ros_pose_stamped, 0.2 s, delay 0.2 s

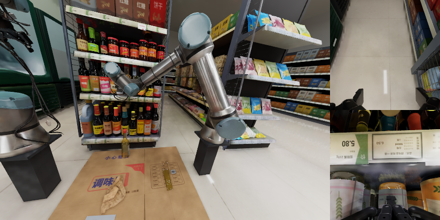R 381 119 529, 90 -6 -43, 6 100 -1, 0. L 369 713 717, 48 0 -88, 0 -100 0, 88. Camera -461 -25 641, 92 -23 -31, -21 -97 10
right_pose: {position: {x: 0.3809, y: 0.1187, z: 0.5292}, orientation: {x: 0.024, y: 0.847, z: -0.020, w: 0.531}}
right_gripper: {position: 0.0000}
left_pose: {position: {x: 0.3692, y: 0.7126, z: 0.7174}, orientation: {x: 0.969, y: 0.000, z: 0.248, w: 0.001}}
left_gripper: {position: 0.0876}

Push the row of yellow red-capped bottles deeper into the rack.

right_pose: {position: {x: 0.3671, y: 0.1191, z: 0.5313}, orientation: {x: 0.025, y: 0.846, z: -0.019, w: 0.532}}
